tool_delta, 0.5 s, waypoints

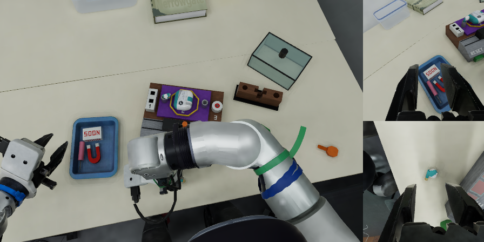R -15 628 96, 17 98 -1, -12 3 99, 35. L -244 512 146, 29 47 83, 87 24 -43, 26. Camera 686, 0 94 35, 100 0 0

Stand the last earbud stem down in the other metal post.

R503507503496500503499 L443510474501494467499
